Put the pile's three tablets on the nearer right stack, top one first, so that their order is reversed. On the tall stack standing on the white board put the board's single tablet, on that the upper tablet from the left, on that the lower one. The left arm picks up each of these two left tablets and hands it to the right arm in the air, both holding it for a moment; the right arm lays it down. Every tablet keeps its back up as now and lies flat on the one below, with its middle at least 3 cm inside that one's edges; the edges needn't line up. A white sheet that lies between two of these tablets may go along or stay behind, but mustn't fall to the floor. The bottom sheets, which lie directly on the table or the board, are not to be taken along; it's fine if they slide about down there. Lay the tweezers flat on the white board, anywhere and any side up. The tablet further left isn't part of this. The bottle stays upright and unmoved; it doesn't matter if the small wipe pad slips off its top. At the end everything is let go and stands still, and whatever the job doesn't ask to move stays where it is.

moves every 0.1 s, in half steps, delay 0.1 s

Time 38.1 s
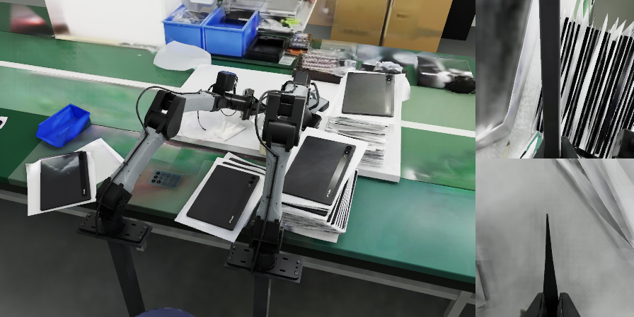C540 R563728555539586534569498427009 L528721585597525500524405519005

R504584507499494504491
R500574500498494507491
R497558497498496507491
R498548499498496507491
R499528502499498504514
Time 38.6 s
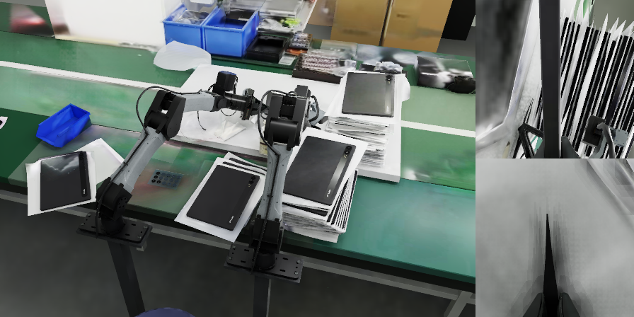C540 R564738556538586533569497428009 L528721585597525500524405519005

R499514504501498504500
R496520493497498505513
R495526483491498506500
R491482482493498506500
R489438480497500503500
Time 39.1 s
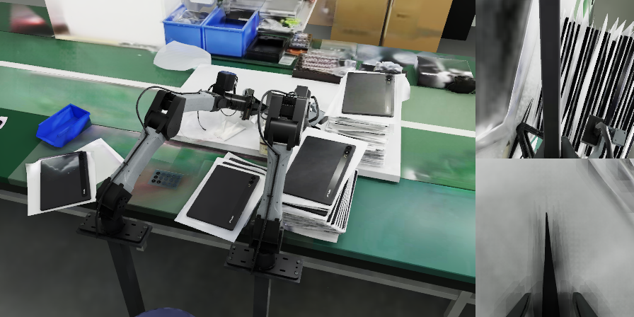C540 R564739555538587532569497428023 L528721585597525500524405519005

R490398492504500501500
R494364508516500498500
R495390512518500497500
R493438504512498499500
R494496493501498504500
